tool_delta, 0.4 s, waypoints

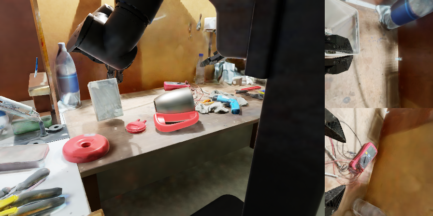R 238 242 1271, -62 59 52, 65 2 76, 95. L -219 252 935, -25 82 52, 90 -1 44, 4. Camera 410, 0 37 93, 100 0 0

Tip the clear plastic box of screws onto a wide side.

L507485515487478525496
